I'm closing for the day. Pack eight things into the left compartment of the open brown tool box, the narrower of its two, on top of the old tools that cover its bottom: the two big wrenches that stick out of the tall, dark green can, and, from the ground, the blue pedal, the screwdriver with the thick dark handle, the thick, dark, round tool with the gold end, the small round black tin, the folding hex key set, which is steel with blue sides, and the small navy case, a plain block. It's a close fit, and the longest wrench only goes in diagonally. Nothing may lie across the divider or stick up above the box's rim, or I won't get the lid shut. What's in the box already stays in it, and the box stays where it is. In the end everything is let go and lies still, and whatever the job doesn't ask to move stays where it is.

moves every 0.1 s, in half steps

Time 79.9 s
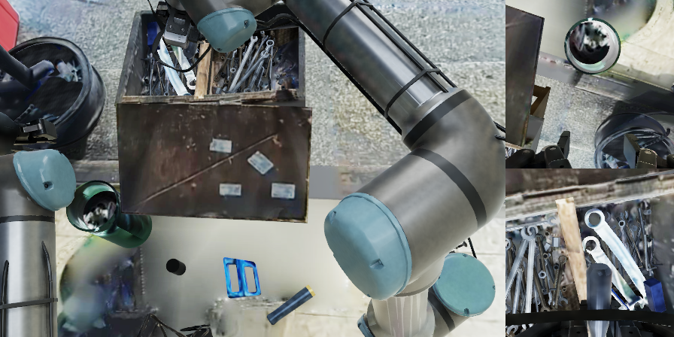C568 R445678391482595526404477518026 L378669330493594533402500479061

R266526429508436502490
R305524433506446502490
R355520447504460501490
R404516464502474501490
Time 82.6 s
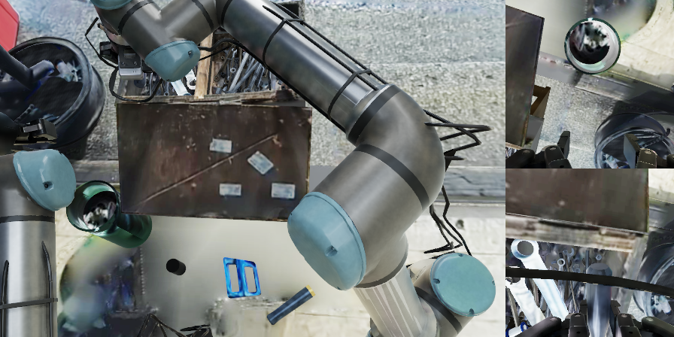C568 R416687382474594522404476490026 L378669330493594533402500479061

R502540499
R502540499
R501540498
R499540498502498501490
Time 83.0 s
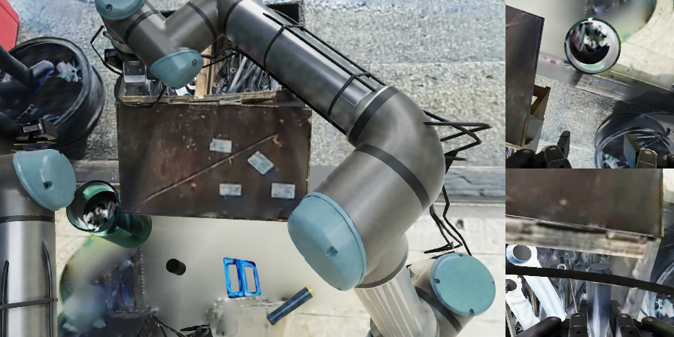C568 R417691381474594522404476490026 L378669330493594533402500479061

R499540498
R497540497
R498538499
R500536500
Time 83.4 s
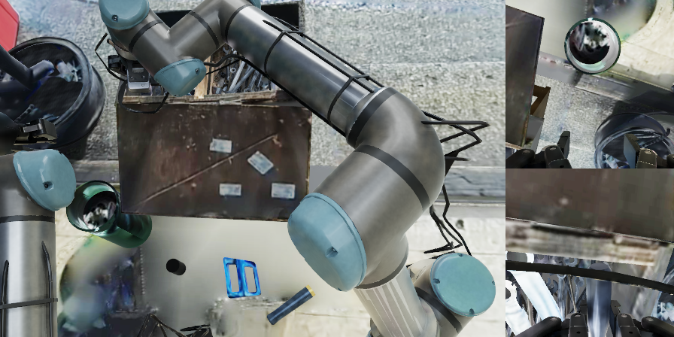C568 R416697381473594523404475489026 L378669330493594533402500479061

R500532500
R500530500
R500522500
R500516500
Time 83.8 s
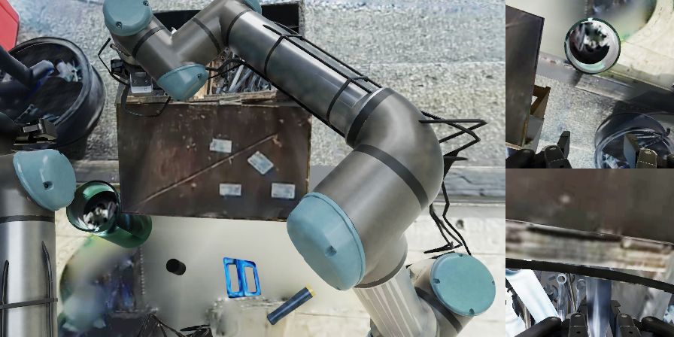C568 R416700381473594523404475489026 L378669330493594533402500479061

R502510501501500498514
R502508501501500498508
R502504501500500500508
R502502501500500500508
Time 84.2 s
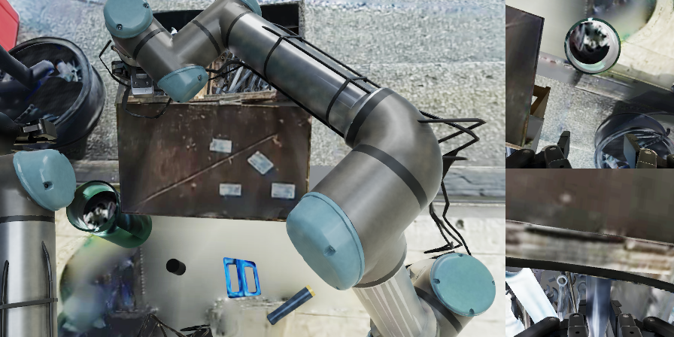C568 R416701381474594523404476489032 L378669330493594533402500479061

R500502500500500500505
hold
R500490500
R500480500
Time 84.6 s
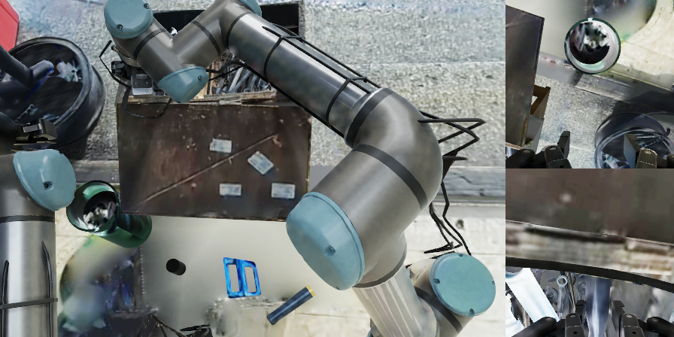C568 R416701381474594523404476489034 L378669330493594533402500479061

R502470501
R500462500
R502458501
R502454501
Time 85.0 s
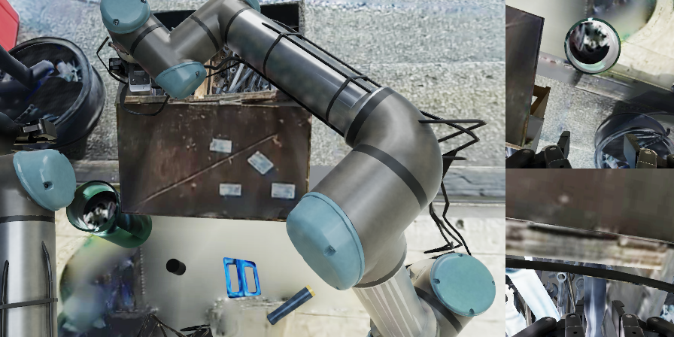C568 R416698381474594523404476489034 L378669330493594533402500479061

R502452501
R502450501
R502450501
R502448501
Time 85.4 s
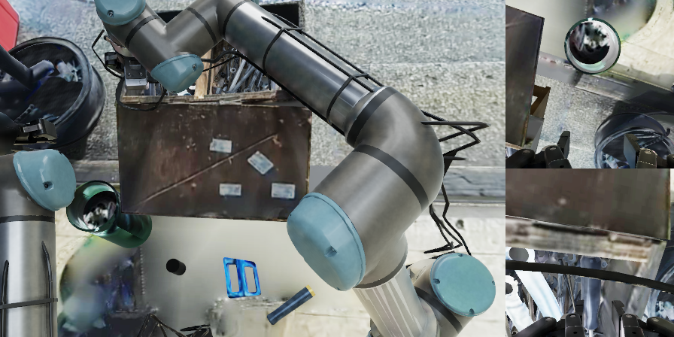C568 R416693381474594523404476489034 L378669330493594533402500479061

R502448501
R502448501
R502448501
R502450501
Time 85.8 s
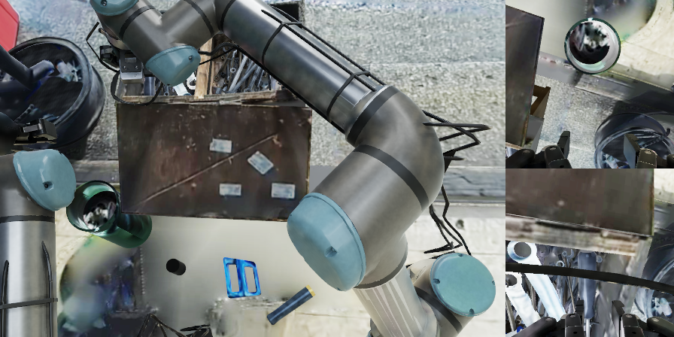C568 R416688381474594523404476489034 L378669330493594533402500479061

R502460501
R502470499
R502480499
R502486499
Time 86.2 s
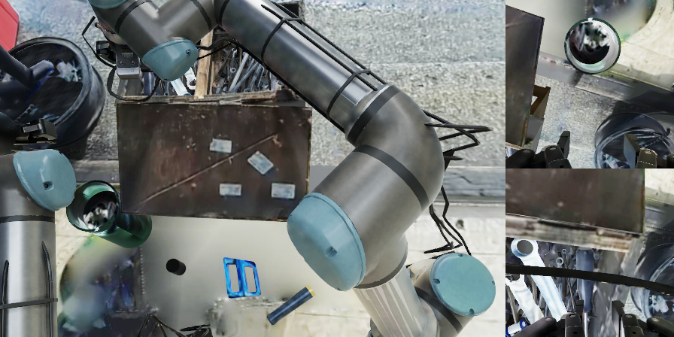C568 R416685381474594523404476489034 L378669330493594533402500479061

R502490501
R502490501
R502492501
R500494500
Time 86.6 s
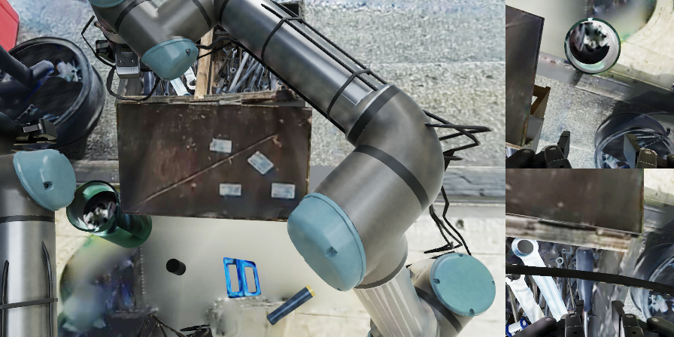C568 R416684381474594523404476489034 L378669330493594533402500479061

R500494500
R500496500
R502496501
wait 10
R501498488
R505490452
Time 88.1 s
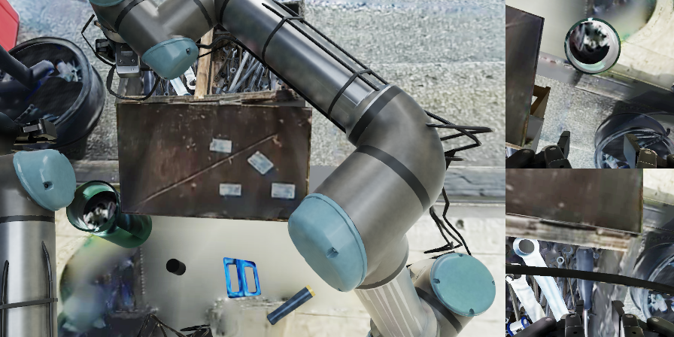C568 R416683381474594523404476489034 L378669330493594533402500479061

R513480396499502502500
R526470333499502504500
R546468274498504506500
R571472227498504508500
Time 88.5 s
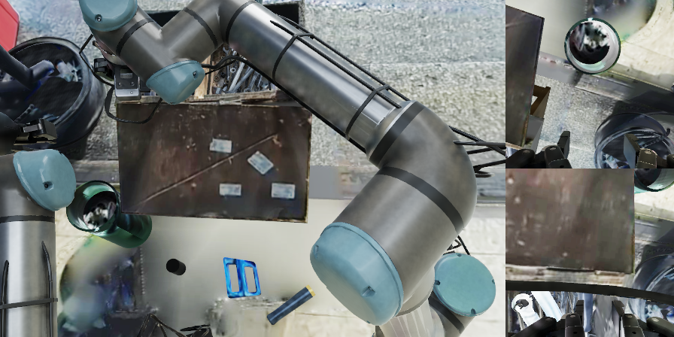C568 R419680364473594523404475490034 L378669330493594533402500479061

R562482276498504506500
R583492259498504506500
R604508251497504505500
R586510302497504505500
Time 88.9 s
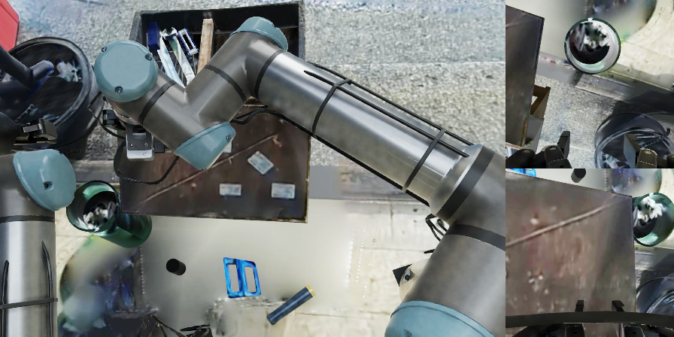C568 R429679334471593522404472492034 L378669330493594533402500479061

R606522290497504505500
R618536293496504507500
R625546297498504508500
R622550317498504506500
